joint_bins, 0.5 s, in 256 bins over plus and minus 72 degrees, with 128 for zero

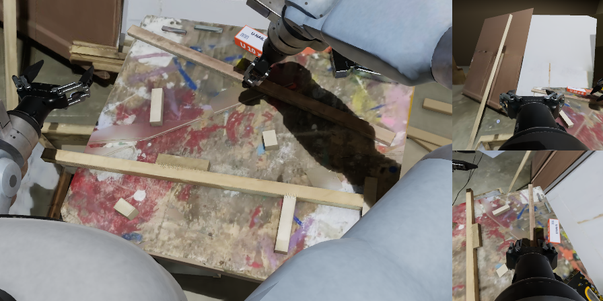R joints 22 48 -76 77 62 -34 -26, 583 -126 55, 22 39 -89, 88 -48 0, 56. L joints 73 -79 -32 -114 -9 26 5, 546 220 153, 95 -12 -28, -14 -99 -2, 103. Camera -6 -206 850, 46 13 -88, 7 -99 -12

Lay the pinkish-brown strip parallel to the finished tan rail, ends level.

133 134 118 121 133 134 125 137 128 128 128 128 128 128 128 255
